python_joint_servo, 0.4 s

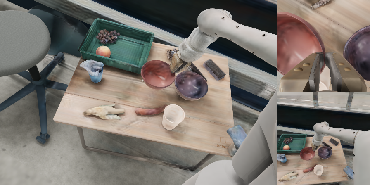R joints -5 46 53 72 -17 70 17, 571 46 152, -14 29 -95, 41 -85 -33, 5. Camera -64 182 859, 57 -1 -82, 16 -98 12
arm.servo_j([-0.086, 0.810, 0.925, 1.258, -0.293, 1.224, 0.294])
arm.gripper.move(0.005)

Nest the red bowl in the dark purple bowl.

arm.servo_j([-0.145, 0.841, 0.874, 1.170, -0.269, 1.294, 0.173])
arm.gripper.move(0.000)
